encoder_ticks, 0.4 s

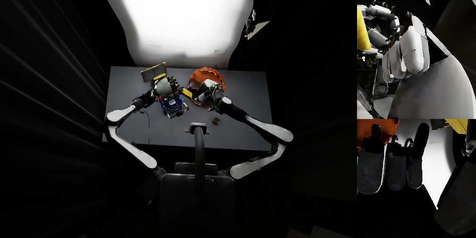R joints -6 -58 45 -58 -48 43, 441 -45 225, 2 82 -58, -96 19 22, 53, tips 29 115 76, 32 37 83, 25 75 10, 40 75 -2, 55 74 -17. L joints 41 -70 84 25 -82 35, 458 56 228, -28 -88 -38, 31 -46 83, 16, tips 35 -94 68, 35 -51 70, 16 -73 11, 30 -72 -4, 44 -72 -18. Camera -34 59 1192, 31 0 -95, 5 -100 2
1985,1385,2563,1384,1502,2537,53,29,115,76,32,37,83,25,75,10,40,75,-2,55,74,-17,2511,1254,3007,2330,1112,2446,16,35,-94,68,35,-51,70,16,-73,11,30,-72,-4,44,-72,-18

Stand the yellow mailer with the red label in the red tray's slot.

2141,1224,2696,1610,1307,2077,60,29,114,76,32,37,82,25,75,10,40,75,-2,55,74,-17,2574,1375,2806,1961,1235,2491,0,35,-95,68,35,-50,70,16,-73,11,30,-72,-4,44,-72,-18
